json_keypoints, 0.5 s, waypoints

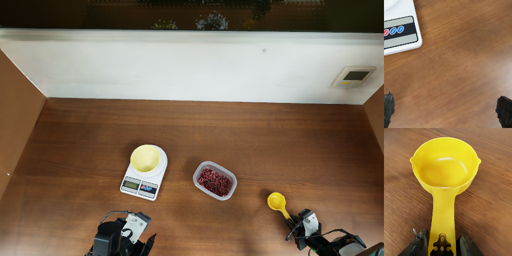R 208 -335 30, 69 46 -55, 53 -85 -4, 20. L 145 187 137, 56 -30 -77, -47 -88 1, 90. Camera 67 19 941, 50 2 -87, 4 -100 0
{"right": {"points": [124.4, -390.5, 96.2, 197.1, -318.6, 30.4, 218.2, -352.3, 28.9]}, "left": {"points": [78.4, 224.0, 229.4, 119.7, 138.8, 137.4, 171.2, 236.0, 136.3]}}

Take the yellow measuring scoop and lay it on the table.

{"right": {"points": [123.3, -392.0, 89.5, 200.0, -326.5, 23.1, 214.9, -350.7, 22.5]}, "left": {"points": [78.6, 224.0, 228.4, 120.2, 139.6, 135.9, 171.6, 236.5, 135.7]}}
